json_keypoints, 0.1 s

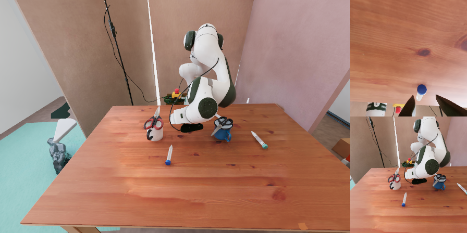R 468 -129 41, -75 -18 -64, 24 -97 0, 42. Camera 1112 -184 490, -83 1 -55, 3 100 -4
{"arm": {"points": [557.6, -107.7, 117.3, 460.4, -99.5, 40.9, 475.0, -159.5, 40.9]}}

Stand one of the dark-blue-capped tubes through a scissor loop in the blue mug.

{"arm": {"points": [537.0, -112.3, 101.0, 440.1, -104.5, 24.2, 454.8, -164.3, 24.3]}}
